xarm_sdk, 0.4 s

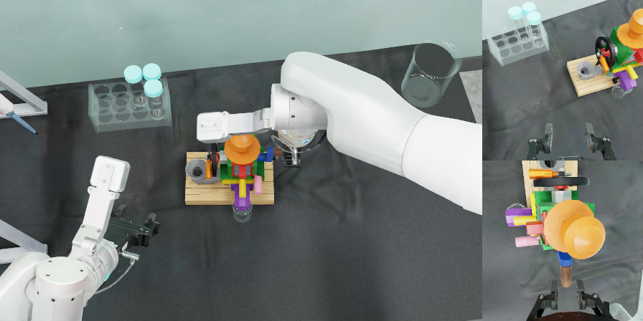R 544 -60 176, 26 -2 -96, 96 -10 26, 24. L 447 203 172, 66 -26 -71, -38 -93 0, 43. Camera 86 69 1083, 44 -5 -90, -11 -99 0
right.set_servo_cartesian([544.5, -60.4, 175.6, 164.6, -0.4, 84.4])
right.set_gripper_position(292)
left.set_servo_cartesian([446.7, 203.2, 172.4, -179.6, -45.1, -22.5])
left.set_gripper_position(523)

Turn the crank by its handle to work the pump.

right.set_servo_cartesian([547.2, -59.2, 162.2, 164.5, -0.3, 84.6])
right.set_gripper_position(294)
left.set_servo_cartesian([446.6, 203.0, 172.4, -179.5, -45.1, -22.5])
left.set_gripper_position(514)
